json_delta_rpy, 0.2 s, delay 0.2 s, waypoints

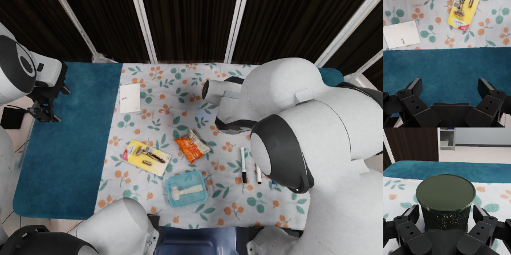R 515 -250 72, 8 -89 -45, -100 -10 1, 81. L 346 463 300, -4 0 -100, -100 -2 4, 85. Camera 98 36 890, 35 5 -94, 11 -99 -2

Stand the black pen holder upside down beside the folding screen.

{"right": {"position": {"x": 3.9, "y": -0.5, "z": -2.1}, "rotation": {"roll": -1.4, "pitch": -0.9, "yaw": 0.5}, "grip": 0.49}, "left": {"position": {"x": 1.7, "y": 0.5, "z": -0.5}, "rotation": {"roll": -0.3, "pitch": 0.0, "yaw": 0.0}}}
